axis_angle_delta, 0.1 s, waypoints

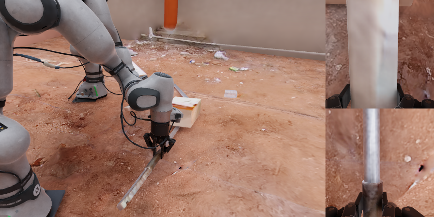R 446 -254 74, -6 -8 -99, 93 -38 -2, 31. L 326 153 87, 24 -23 -94, -31 -94 15, 67. Camera 448 -923 676, 2 87 -49, 100 -3 0

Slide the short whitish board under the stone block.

right position: 0.1 0.2 1.3; rotation: -0.95 0.22 -0.20 1.8; gripper: 0.0
left position: 0.1 0.1 0.1; rotation: -0.20 0.97 -0.14 0.1; gripper: 2.8
